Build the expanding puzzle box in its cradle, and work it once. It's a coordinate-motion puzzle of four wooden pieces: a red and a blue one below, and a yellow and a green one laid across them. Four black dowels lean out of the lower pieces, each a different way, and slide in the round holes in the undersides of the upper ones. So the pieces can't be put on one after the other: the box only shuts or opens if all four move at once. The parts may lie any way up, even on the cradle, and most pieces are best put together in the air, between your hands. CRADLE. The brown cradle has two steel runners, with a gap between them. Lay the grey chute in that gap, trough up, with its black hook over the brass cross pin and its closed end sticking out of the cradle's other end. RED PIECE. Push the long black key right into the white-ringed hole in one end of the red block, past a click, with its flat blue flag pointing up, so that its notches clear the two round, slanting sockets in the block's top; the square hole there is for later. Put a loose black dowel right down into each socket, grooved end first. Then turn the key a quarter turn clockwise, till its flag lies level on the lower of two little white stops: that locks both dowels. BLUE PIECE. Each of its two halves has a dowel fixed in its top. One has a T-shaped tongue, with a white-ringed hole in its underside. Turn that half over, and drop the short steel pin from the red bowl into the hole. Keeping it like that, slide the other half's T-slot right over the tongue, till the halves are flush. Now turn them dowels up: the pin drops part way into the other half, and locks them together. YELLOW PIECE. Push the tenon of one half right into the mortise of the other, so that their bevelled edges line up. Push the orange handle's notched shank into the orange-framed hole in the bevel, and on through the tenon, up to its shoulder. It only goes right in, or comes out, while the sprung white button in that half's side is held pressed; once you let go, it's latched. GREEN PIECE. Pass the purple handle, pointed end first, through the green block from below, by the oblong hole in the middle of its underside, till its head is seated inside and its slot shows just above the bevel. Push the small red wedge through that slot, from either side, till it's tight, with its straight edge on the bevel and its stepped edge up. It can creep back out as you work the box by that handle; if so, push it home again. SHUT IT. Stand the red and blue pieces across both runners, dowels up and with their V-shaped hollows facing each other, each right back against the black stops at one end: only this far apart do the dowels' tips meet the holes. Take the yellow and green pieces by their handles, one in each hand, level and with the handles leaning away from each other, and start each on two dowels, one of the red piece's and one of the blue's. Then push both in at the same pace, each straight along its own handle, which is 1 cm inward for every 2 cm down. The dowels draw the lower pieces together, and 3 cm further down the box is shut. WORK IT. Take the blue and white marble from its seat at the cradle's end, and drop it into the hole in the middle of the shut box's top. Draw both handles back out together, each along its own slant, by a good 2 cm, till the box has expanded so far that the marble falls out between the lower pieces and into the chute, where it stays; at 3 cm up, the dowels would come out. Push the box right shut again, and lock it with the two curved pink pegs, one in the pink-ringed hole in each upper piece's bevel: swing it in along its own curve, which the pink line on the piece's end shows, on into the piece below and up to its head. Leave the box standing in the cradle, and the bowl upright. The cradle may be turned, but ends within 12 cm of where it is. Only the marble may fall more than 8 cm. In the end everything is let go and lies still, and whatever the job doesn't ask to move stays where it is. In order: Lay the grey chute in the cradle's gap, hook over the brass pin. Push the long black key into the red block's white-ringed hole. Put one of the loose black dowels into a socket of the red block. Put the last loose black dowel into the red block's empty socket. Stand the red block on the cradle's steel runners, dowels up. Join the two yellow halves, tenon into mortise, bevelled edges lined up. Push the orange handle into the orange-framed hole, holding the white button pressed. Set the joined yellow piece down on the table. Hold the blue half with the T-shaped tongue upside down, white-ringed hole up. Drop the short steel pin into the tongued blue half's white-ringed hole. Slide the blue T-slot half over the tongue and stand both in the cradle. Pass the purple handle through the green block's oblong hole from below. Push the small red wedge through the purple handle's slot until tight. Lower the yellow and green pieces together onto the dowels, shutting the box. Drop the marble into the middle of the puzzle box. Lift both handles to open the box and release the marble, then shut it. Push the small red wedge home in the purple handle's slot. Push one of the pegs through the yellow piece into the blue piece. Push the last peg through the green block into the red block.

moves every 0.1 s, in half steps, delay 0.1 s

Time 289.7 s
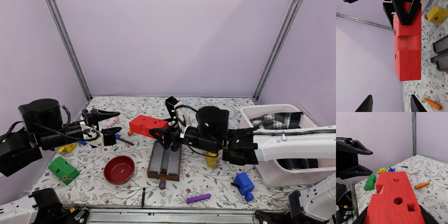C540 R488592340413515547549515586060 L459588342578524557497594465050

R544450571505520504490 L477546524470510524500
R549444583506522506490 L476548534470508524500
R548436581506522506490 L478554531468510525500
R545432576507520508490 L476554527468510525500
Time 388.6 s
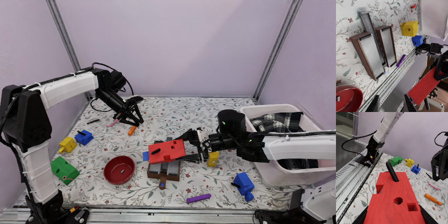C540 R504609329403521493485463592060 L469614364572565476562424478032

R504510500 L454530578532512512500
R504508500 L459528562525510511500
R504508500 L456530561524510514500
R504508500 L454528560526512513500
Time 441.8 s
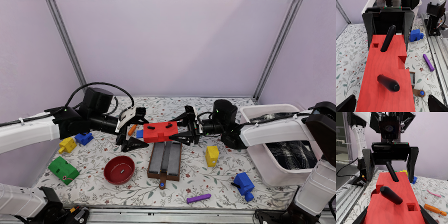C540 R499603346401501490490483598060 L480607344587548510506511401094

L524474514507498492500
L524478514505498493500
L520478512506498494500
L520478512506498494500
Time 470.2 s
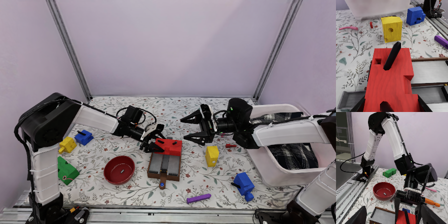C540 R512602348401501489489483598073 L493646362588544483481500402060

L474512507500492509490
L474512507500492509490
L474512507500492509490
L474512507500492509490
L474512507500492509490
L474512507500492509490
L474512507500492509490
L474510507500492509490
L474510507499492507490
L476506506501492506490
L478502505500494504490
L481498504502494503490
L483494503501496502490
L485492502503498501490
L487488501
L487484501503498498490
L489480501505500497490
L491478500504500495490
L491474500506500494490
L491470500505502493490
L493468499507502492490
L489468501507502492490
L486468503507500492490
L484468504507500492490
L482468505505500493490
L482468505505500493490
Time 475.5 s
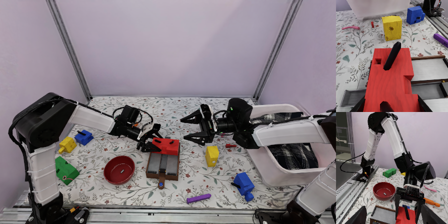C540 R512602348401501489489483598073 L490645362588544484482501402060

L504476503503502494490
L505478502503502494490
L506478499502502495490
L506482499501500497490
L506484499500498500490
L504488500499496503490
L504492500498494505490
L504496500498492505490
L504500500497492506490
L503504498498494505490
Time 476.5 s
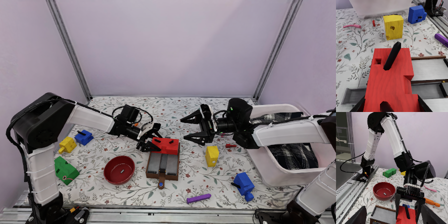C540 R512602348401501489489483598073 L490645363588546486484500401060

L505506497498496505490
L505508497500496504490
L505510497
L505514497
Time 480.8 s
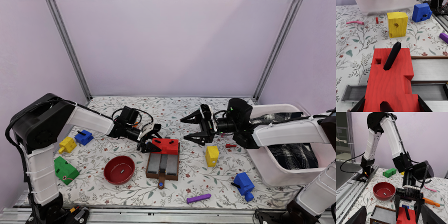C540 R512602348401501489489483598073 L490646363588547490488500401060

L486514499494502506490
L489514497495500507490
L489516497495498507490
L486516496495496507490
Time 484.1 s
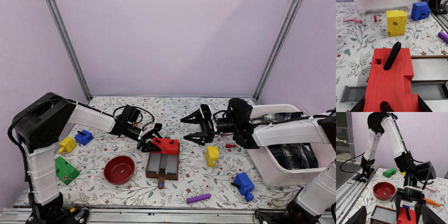C540 R512603348401501489489483598073 L490646363586549487487497401060

L499504523
L499504523
L499504523
L499504523
L499504523
L499504523
L499504523
L499504523503494498490
L499504523503494498490
L501502522503492498490
L503500521503492498490
L503498521503490498490
L501496522503488498490
L501496522503488498490
L501496522503488498490
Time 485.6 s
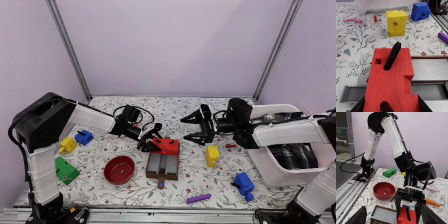C540 R512603348401501489489483598073 L490646363586549487487497401060

L501496518503490496490
L501496513503492496490
L501496513503492496490
L501496513503492498490
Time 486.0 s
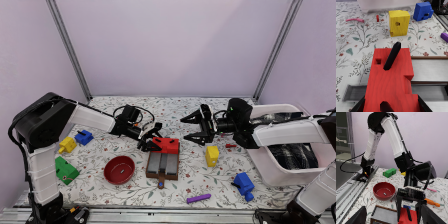C540 R512603348401501489489483598073 L490646364587549489489497401060

L501496513503492498490
L501496513503492498490
L501496513503492498490
L501496513503492498490
L501496513503492498490
L501496513503492498490
L500498509502496499490
L500498504
L500498504502498499514
L500498504502498499511
L498498505502498499510
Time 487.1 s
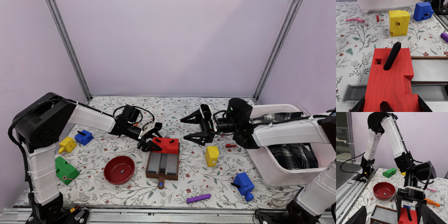C540 R512603348401501489489483598073 L490647364586549490490497401065

L502492503
L504488500501502493500
L506486499501502493500
L507484501502502492500
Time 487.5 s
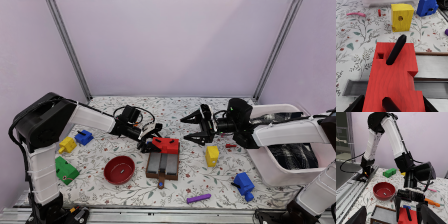C540 R512603348401501489489483598073 L489648365585552491492497400070

L507484501502502492500
L507484501501502490500
L507482501501504490500
L506482499501504490500
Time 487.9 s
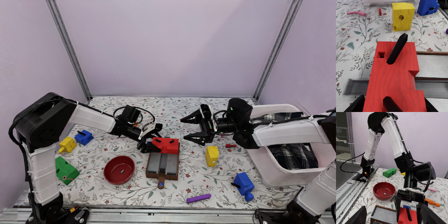C540 R512603348401501489489483598073 L489648365585552492492497400070

L506482499501504490500
L508482498501504490500
L508480498501504490500
L508482498501504490500
L508482498501504490500
L509482500501504490500
L507482501501504490500
L507482501501504490500
L507480501501504490500
L509480500503504489500
L509478500503504489500
L509478500503504489500
L509478500503504489500
L509478500503504489500
L509478500503504489500
L509478500503504489500
L509480500503504489500
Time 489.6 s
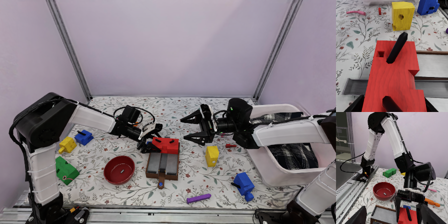C540 R512603348401501489489483598073 L489649365585553491492496400070

L506484499502504492500
L505486497501502493500
L503488496499502494500
L503488496499502494500
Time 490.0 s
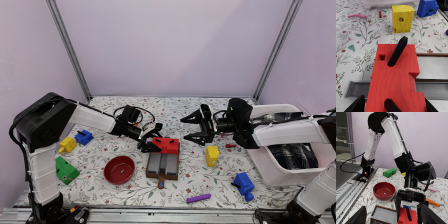C540 R512603348401501489489483598073 L489648365586551492491498400070

R503502501500502496500 L497486499
R505504502501502493500 L489482501
R510510501502502483512 L478474501
R516510500502502476512 L465466503
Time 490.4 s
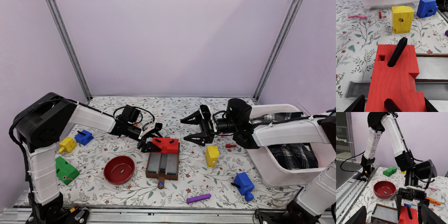C540 R512604347401503489489485598075 L489648365586550491491498400070

R523508503504504466509 L452454504
R529512507505504456500 L443442504
R533526507502506446500 L443438504
R539542504499508441500 L446442502505500497500
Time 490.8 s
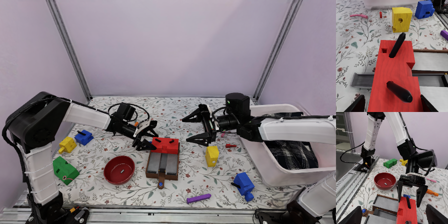C540 R514604348402517491488483598085 L483644366586550490491495400070

R543556499496508436500 L460454502
R546558492497506433500 L470460500
R549552493498506435500 L485468494503504496500
R549552493497506433500 L494470494503506496500
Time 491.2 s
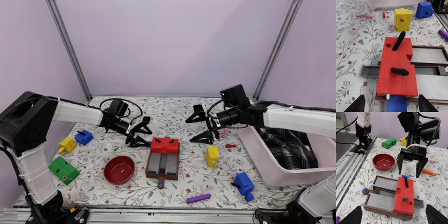C540 R517608350408540494488486598085 L477641367586551492493496400070

R552560494496506431500 L498470497503504494500
R550562491494504432500 L500466500505504493500
R549558489494504432500 L501464502505504493500
R550552488497504433500 L502464503505504493500
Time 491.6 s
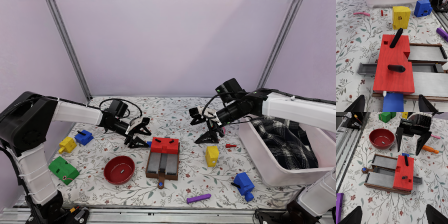C540 R523614352425566498488489599085 L476642366585552491492495400070

R551548492497504433500 L502464503505502493500
R552544491497504433500 L502464503507502492500
R553544493497506433500 L503464505507502492500
R555542492498506435500 L503464505507502492500
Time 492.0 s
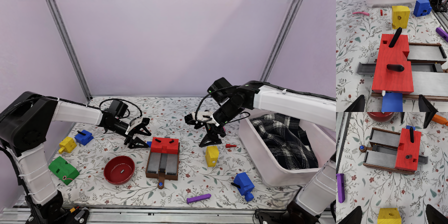C540 R527620352447585500488493599085 L476642366585552490492494400070

R558538493498506435500 L503464505507502492500
R558536493498506435500 L503464505507502492500
R559532495499508432500 L503464505507502492500
R561532494499508432500 L503466505507502492500
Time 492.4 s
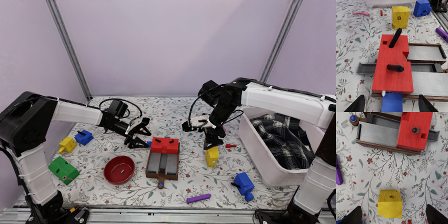C540 R532626353473596501488496599085 L476641366585552490492495400070

R562530493499508432500 L503474505503502494500
R564528492499510432500 L503484505
R562530493499508441500 L503492505
R557528491499508450500 L502496503
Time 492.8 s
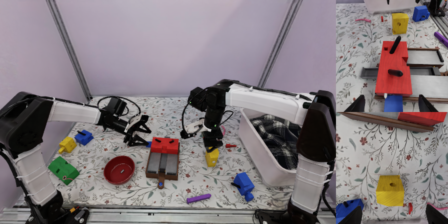C540 R536631353497600501489499599085 L476638366587549491491497400070

R550522491500506459500
R542518493499504469500
R534516490499502473500
R531516490497502479500
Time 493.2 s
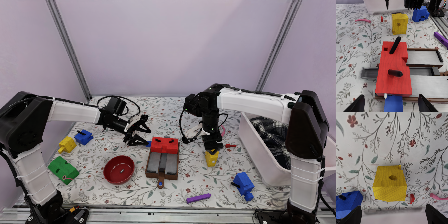C540 R541636354515599502492500600085 L476637366587549491491497400070

R530518488498502480500
R529520486496502481500
R530524488496502484500 L499504498
R525520491497502486500 L499504498
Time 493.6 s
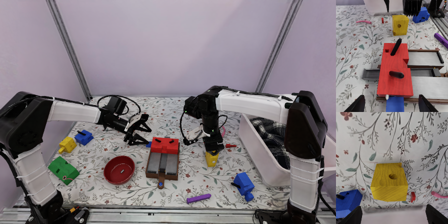C540 R543638354519598502492499600085 L476637367587549491491498400070

R520516491496502489500 L499504498
R518510495499502489500 L500504500
R517510493499502489500 L500504500
R517510493497502490500 L500504500
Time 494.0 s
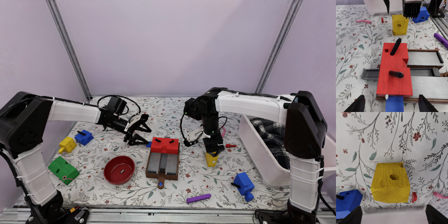C540 R544639354520598502492500600085 L476637366587549491491497400070

R518510492497502490500 L500504500
R518508492497502490500 L500504500
R518508492497500490500 L500504500
R517508493497500490500 L500504500
R517508493497500490500
R518508492497500490500
R518508492496500489500
R518508492496500489500
R518506492497500490500
R518506492497500490500
R518506492497500490500
R518506492497500490500
R518506492497500490500
R516506491497500490500
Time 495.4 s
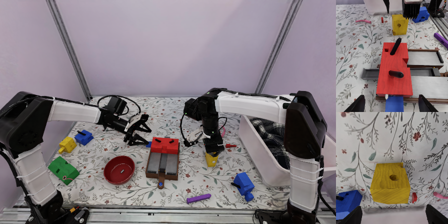C540 R544640354521598502493500600085 L476637366587549491491497400070

R512504493498500492500
R510502494496502493500
R509502492496502493500
R509502492497502495500
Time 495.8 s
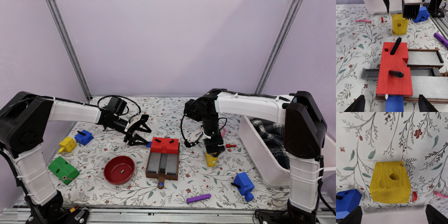C540 R545640354522597502492500600085 L476637366587549491491497400070

R508500493
R508498493
R508498493
R508498493
R508498493
R508498493
R506498494
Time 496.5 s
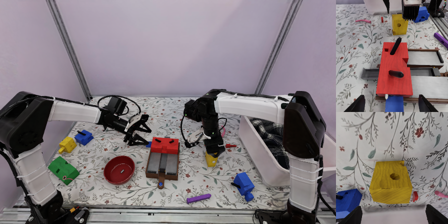C540 R545641354523597501493500600085 L476637366587549491491497400070

R504498495
hold
hold
hold
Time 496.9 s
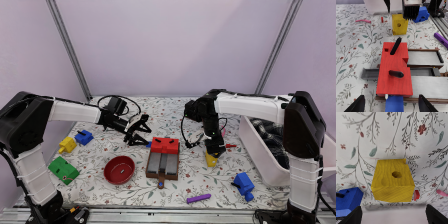C540 R546641353524597500493501600085 L476637366587549491491497400070

hold
R496506497
R494510497499496498500
R492522498
R488534500
R489548501
R487554505
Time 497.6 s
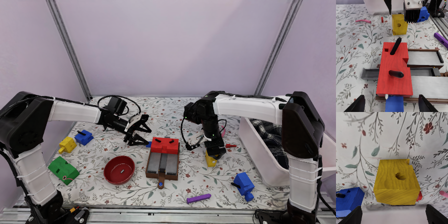C540 R547643352527596499493503600085 L476637366587549491491497400070

R485546511504496503500
R484538513505496504500
R487532514506498506500
R491530512506498506500
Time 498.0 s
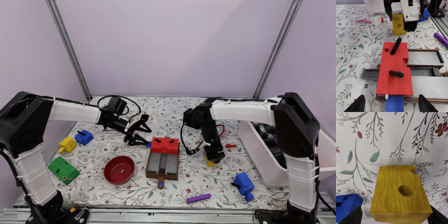C540 R547649351528596498493504600085 L476637367587549491491497400070

R492528514506498506500
R490520515506498506500
R490520515506498506500
R492520514503498505500
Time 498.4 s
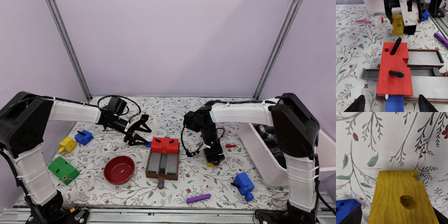C540 R548652351528596498493504600085 L476637367587549491491497400070

R493520513
R492518514
R492516511503498505500
R492514511503498505500
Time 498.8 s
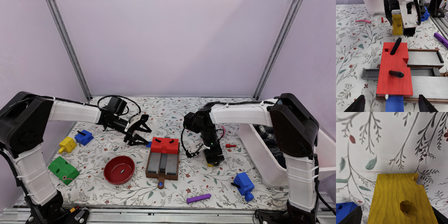C540 R547654351528596499493503600085 L476637367587549491491497400070

R492510511
R491508512503498505500
R491506512503498505500
R491506512
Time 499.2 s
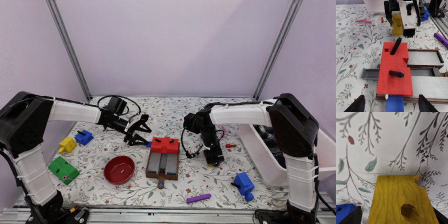C540 R548654351528596499493503600085 L476637367587549491491497400070

R492506511
R492506511
R492506511
R492506511
R492506511
R494506510
R495504507
R497504504
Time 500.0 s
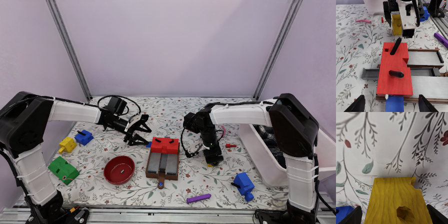C540 R547655352526597500492502600085 L476637367587549491491497400070

hold
R498502501500498500460
R500502500500498500460
R500502500499498498460
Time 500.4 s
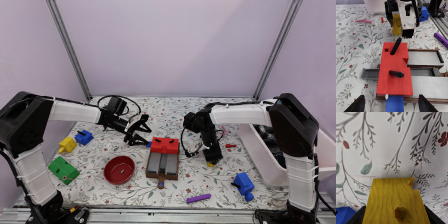C540 R547655353526597501492501600066 L476637367587549491491497400070

R500502500499500498460
R500502500500500500460
R500502500499500498460
hold
